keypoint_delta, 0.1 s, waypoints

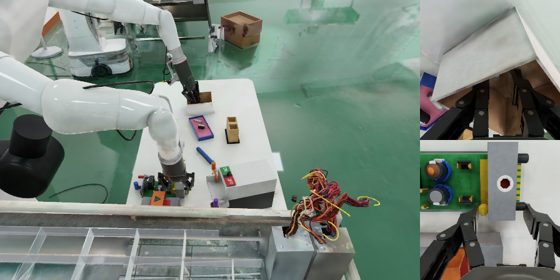R -114 838 725, 4 97 26, 100 -3 -3, 54. L -70 848 1281, 32 94 -15, 50 -3 86, 23. Camera 876, -1 64 77, 100 1 0

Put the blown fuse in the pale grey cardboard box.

R500500500511499499487500500 L500470498499499496504499504
